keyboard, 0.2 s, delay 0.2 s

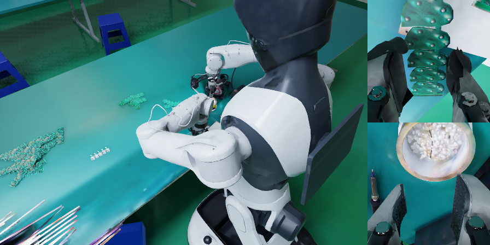R 159 893 986, 0 100 0, -1 0 100, 40. L 80 950 702, 2 100 -1, 92 -2 -38, 31. Camera 999, 0 76 65, 100 0 0

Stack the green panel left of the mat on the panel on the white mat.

L> d27 f2 w12 e6 x11
